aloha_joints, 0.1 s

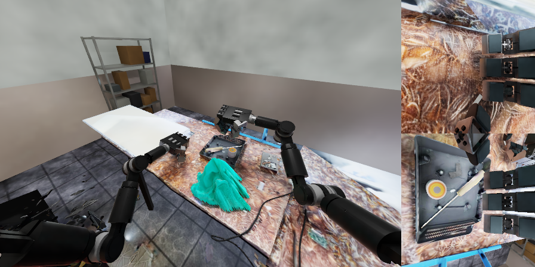R joints 152 -68 -86 -53 77 67 -75, 665 -135 172, 14 -2 -99, -91 -40 -12, 18, tips -113 -70 126, -94 -93 123, -71 -111 123, -47 -128 115. L joints -106 -92 -105 96 -26 -43 -127, 639 120 12, -10 20 -97, 98 17 -6, 13, tips -109 73 125, -90 89 118, -66 106 119, -44 125 112. Torso joints 179. Base. Camera 34 1 600, 83 -1 -55, 0 -100 0
[-1.846, -1.610, -1.825, 1.684, -0.456, -0.751, -2.212, 0.11, -0.109, 0.073, 0.125, -0.090, 0.089, 0.118, -0.066, 0.106, 0.119, -0.044, 0.125, 0.112, 2.651, -1.188, -1.506, -0.929, 1.343, 1.168, -1.310, 0.16, -0.113, -0.070, 0.126, -0.094, -0.093, 0.123, -0.071, -0.111, 0.123, -0.047, -0.128, 0.115, 0.179, 0.000, 0.000, 0.000]

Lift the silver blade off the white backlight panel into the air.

[-1.841, -1.607, -1.822, 1.679, -0.462, -0.739, -2.209, 0.11, -0.109, 0.073, 0.125, -0.090, 0.088, 0.118, -0.066, 0.105, 0.119, -0.044, 0.125, 0.113, 2.651, -1.188, -1.506, -0.929, 1.343, 1.168, -1.310, 0.16, -0.113, -0.070, 0.126, -0.095, -0.093, 0.123, -0.071, -0.111, 0.123, -0.047, -0.128, 0.115, 0.179, 0.000, 0.000, 0.000]
